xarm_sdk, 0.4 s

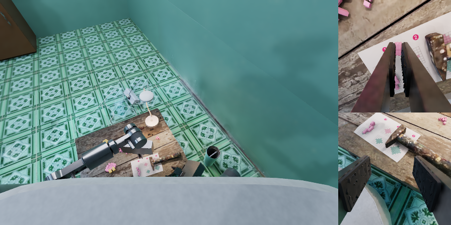R 310 -2 119, 40 58 -71, 83 -56 0, 47. L 425 177 58, 0 0 -100, -7 -100 0, 6. Base. Camera 63 3 984, 60 1 -80, 0 -100 -1
right.set_servo_cartesian([310.3, -1.6, 119.0, -179.9, -44.9, 55.6])
right.set_gripper_position(424)
left.set_servo_cartesian([424.7, 176.9, 57.5, 179.8, 0.1, -4.2])
left.set_gripper_position(50)
base.move(0.0, 0.0, 0.0)

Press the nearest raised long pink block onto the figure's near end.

right.set_servo_cartesian([310.3, -1.6, 118.8, -180.0, -44.9, 55.8])
left.set_servo_cartesian([402.3, 178.8, 57.2, 180.1, 0.0, 1.8])
left.set_gripper_position(0)
